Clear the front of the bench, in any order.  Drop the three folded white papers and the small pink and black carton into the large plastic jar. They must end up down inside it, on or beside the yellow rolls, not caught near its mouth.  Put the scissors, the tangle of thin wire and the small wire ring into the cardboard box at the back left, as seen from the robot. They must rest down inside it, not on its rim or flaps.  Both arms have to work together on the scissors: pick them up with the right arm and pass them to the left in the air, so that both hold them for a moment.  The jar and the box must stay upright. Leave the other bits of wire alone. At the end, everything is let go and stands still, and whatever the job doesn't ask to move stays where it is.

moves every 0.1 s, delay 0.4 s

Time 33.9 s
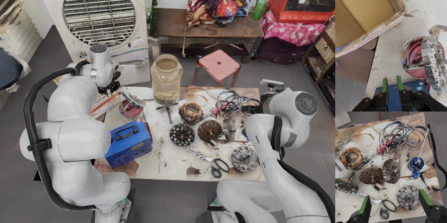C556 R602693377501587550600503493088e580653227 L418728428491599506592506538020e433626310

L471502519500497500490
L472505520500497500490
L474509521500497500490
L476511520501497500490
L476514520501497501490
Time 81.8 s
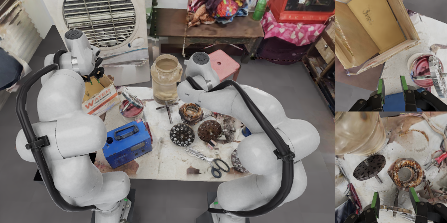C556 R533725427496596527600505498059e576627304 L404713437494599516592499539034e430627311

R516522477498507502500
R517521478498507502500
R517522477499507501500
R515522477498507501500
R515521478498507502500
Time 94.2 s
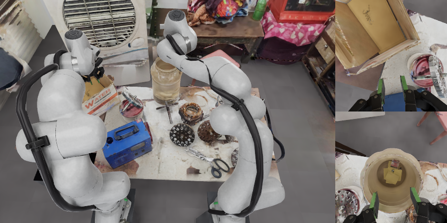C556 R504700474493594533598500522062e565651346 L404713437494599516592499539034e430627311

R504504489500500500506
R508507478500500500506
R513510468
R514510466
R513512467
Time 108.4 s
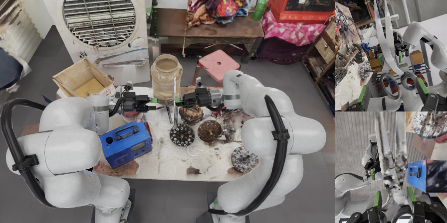C556 R512707399401505489503598518051e583629314 L494706395600505505505401484085e429625300

R497495502 L507502497501501497500
R497496501 L507501497501501497500
R498496501 L504501499
R499496501
R499496501
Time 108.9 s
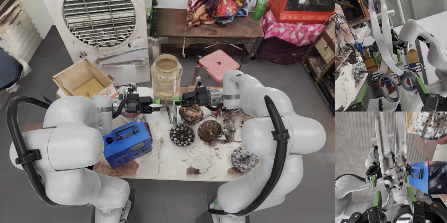C556 R511706400401504490502599517051e582629314 L498706394600500503501402483085e430625303

R499497500
hold
hold
hold
hold
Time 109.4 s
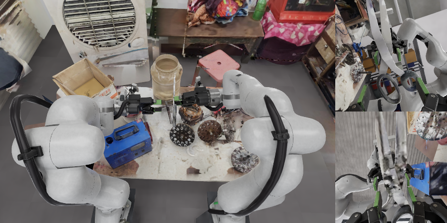C556 R511705400401503490501599517051e582629314 L499706393600498503499402482085e430626304

hold
L511501500
L522502501
L529502501
L523500502
L516499501
L513499501
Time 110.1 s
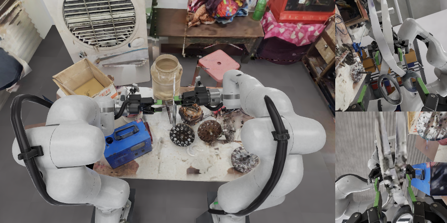C556 R511705400401503490501599517051e582629313 L503706393600498502499402483085e431626305

L509500500
L507500501
L507500501
L509500500
L509500500
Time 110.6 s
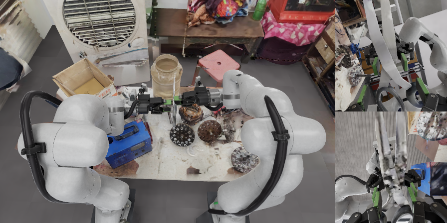C556 R511705400401503490501599517051e582629313 L512706394600498502499402483085e433626305

L507500501
L507500501
L505500501
L502500500
hold
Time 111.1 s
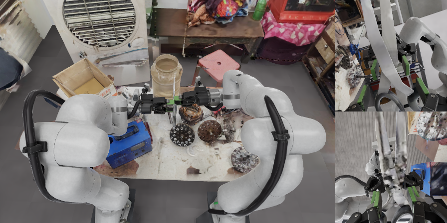C556 R511705400401503490501599517051e582629313 L515706394600498503499402483085e434626306

hold
L500500500500499500460
L501500500500499500460
L501500499500500500460
L501500499500500500460
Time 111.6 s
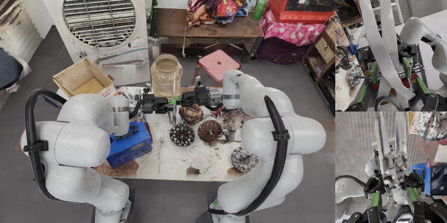C556 R511705400401503490501599517051e582629313 L516706394600498503499402483085e434626306

L500502500500500500460
L500502500500500500460
L500502500500500500460
hold
hold
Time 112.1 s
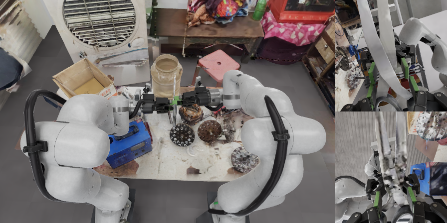C556 R511705400401503490501599517051e582629313 L516706394600498503498402483063e434626306

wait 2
L501502500
L501502500
L501502500
L501502500
R500499500500500501526 L501502500
R500499500500500501526 L501502500
R502499500500500501526 L501502500
R504503501500501499519 L501502500
R518501503500501498509
R528500502 L499496500
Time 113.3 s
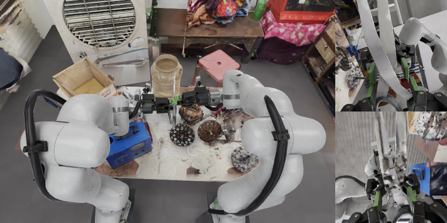C556 R510704400401502490500599517058e583629313 L516706394600498503498402482063e434626306

R524502501 L499496500
R525494501 L499497500
R531484501 L500498500
R529487502
R513502499
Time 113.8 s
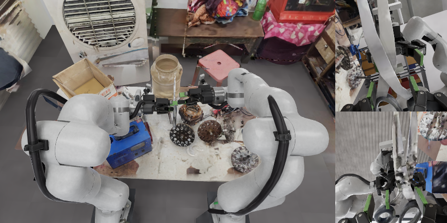C556 R518701401401501490499599517077e584628312 L516707394600498503499402482063e434626306

R496515500
R500512502
R505508503
R504508501
R502506500
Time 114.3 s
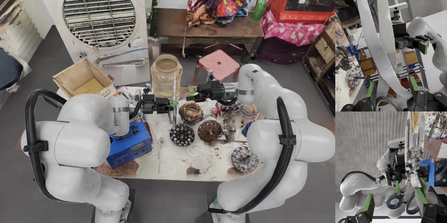C556 R524695401401501489499599517077e586628309 L516706394600498503498402483063e434626306

R501504500
R501503501
hold
hold
hold
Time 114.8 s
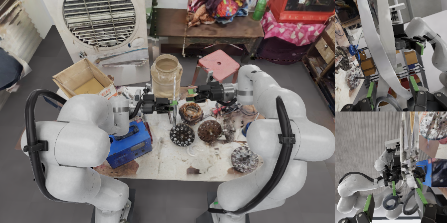C556 R525696402401503490501599517077e586628310 L516706394600498503498402483063e434626306

hold
L489500507499499503490
L479499513499498505490
L469498518499498507490
L469498517498499507490
L470501518498499508490
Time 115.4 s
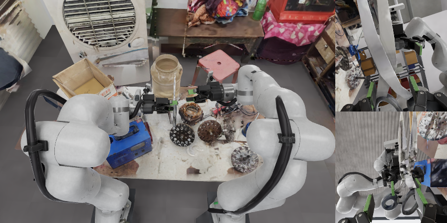C556 R526697402401503490501599517077e586628310 L515707395600499504499401483063e433626306

L470499518498498507490
L470499518498498507490
L470499517498499508490
L469500518498499508490
L469500519498498507490
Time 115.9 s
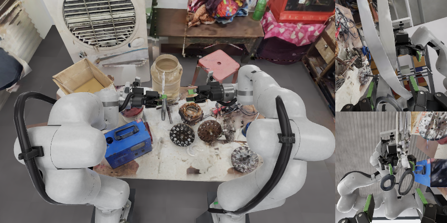C556 R526697402401503490501599517077e586628310 L499706404599511508512402487063e431625304

L469501519498498507490
L470500519498499508490
L469499519498499508490
L469500519498498507490
L469501519498498507490
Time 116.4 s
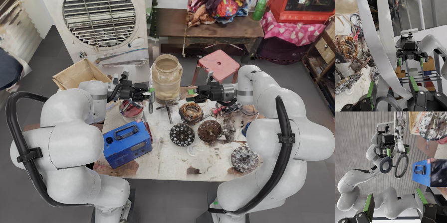C556 R526697402401503490501599517077e586628310 L483705413596524512525404491063e430626304

L469501519498499507490
L469500519498499508490
L469500519498498507490
L469500518498498507490
L469501519498499507490
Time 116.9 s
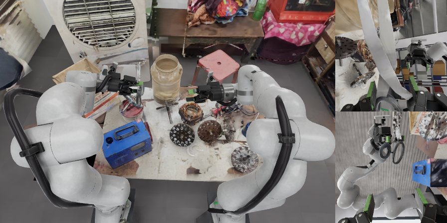C556 R526697402401503490501599517077e586628310 L467704423592536514537407496063e428626308

L469501519498499507490
L469501519498499507490
L468502518498498507490
L468503518498498507490
L469504519498499507490
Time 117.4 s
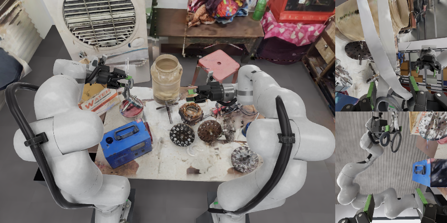C556 R526697402401503490501599517077e586628310 L451704432586548516548412501063e427628315

L469504518497499508490
L468505519497498510490
L467505518497497513490
L470506517497496513490
L471507517496496514490
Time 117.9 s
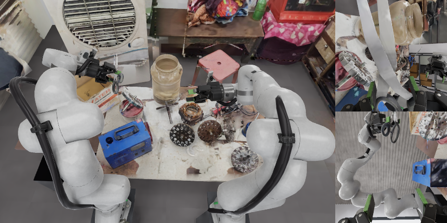C556 R526697402401503490501599517077e586628310 L435705441579559518559419506063e426630322

L470509518496496515490
L468509519495495517490
L468509519495495516490
L468510517496495516490
L468511518496495516490
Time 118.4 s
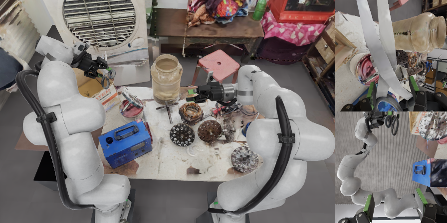C556 R526697402401503490501599517077e586628310 L419708449562577518575436516063e425633329

L468512518496495517490
L469511518496496516490
L468512518496496516490
L467512517495495516490
L470516517495495518490
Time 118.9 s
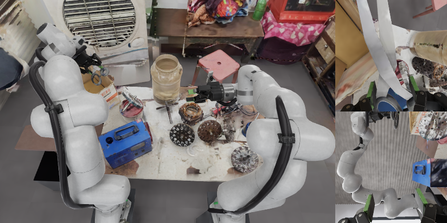C556 R526697402401503490501599517077e586628310 L402712458536592516587461529063e426638338

L472519516495495519490
L480527512497497512490
L485531509499499505490
L485534506
L491534504
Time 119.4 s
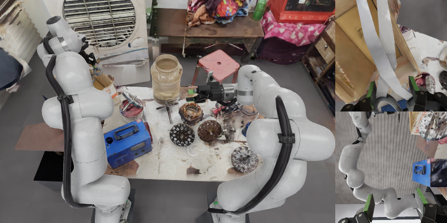C556 R526697402401503490501599517077e586628310 L387720466506599509591490539063e427645348

L498536502
L500537501
L499536502
L498535502
L498535501
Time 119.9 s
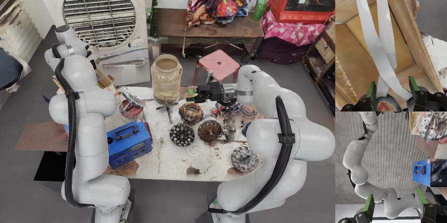C556 R526697402401503490501599517077e586628310 L382737468503600508591494541063e428651354

L498536501
L499536501
L499536501
L499536501
L499536501
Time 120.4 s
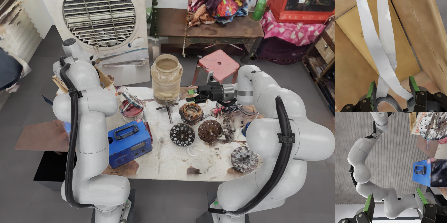C556 R526697402401503490501599517077e586628310 L382756468502600508591494541063e428655358

L499535501
L498521501
L498517502
L499517501
L499524501
